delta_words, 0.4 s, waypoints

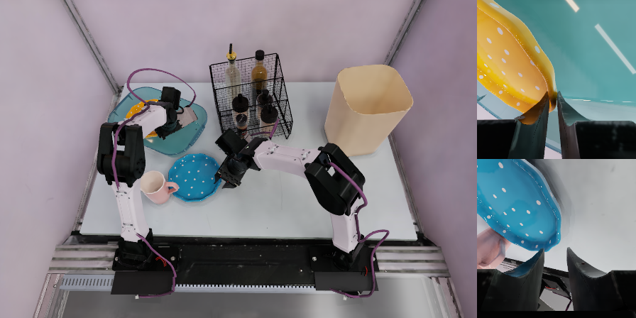R -93 878 440, -40 89 20, 79 45 -42, 27. L -337 893 664, -26 87 41, 47 48 -74, 8. Camera 943, -3 86 52, 100 4 0

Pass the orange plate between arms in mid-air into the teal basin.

R right 1 up 1 near 1 tipaway 0 close 1 L left 3 down 20 near 8 tipnear 2 tipright 1 close 8
